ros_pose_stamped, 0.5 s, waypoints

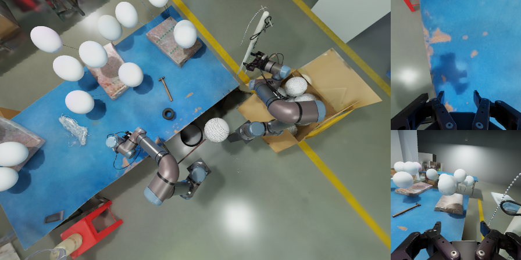R 465 -550 394, 90 17 -41, 24 -96 12, 87. L 531 590 201, 0 0 -100, 99 -17 0, 66. Camera 134 157 1486, 12 -5 -99, -61 -79 -4
right_pose: {position: {x: 0.4653, y: -0.5504, z: 0.3938}, orientation: {x: -0.828, y: -0.134, z: -0.544, w: 0.016}}
right_gripper: {position: 0.0872}
left_pose: {position: {x: 0.5314, y: 0.5897, z: 0.2012}, orientation: {x: -0.765, y: -0.644, z: 0.000, w: 0.000}}
left_gripper: {position: 0.0662}

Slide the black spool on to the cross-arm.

right_pose: {position: {x: 0.5969, y: -0.4305, z: 0.3316}, orientation: {x: -0.848, y: -0.287, z: -0.441, w: 0.064}}
right_gripper: {position: 0.0876}
left_gripper: {position: 0.0658}
